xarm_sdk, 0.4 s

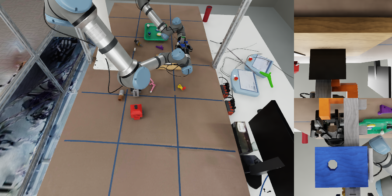R 641 -17 244, -4 100 0, -100 -4 -1, 43. L 684 45 102, 7 -98 -17, 100 7 2, 35. Camera 410 -1103 1005, -3 57 -82, 100 6 1
right.set_servo_cartesian([640.9, -17.0, 243.8, -99.8, 89.3, -7.5])
right.set_gripper_position(415)
left.set_servo_cartesian([684.3, 44.5, 101.5, 171.9, 79.8, 85.8])
left.set_gripper_position(336)

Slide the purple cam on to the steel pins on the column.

right.set_servo_cartesian([642.8, -37.3, 244.5, -98.5, 89.3, -6.2])
right.set_gripper_position(417)
left.set_servo_cartesian([682.1, 81.9, 108.8, 171.9, 79.7, 85.8])
left.set_gripper_position(340)
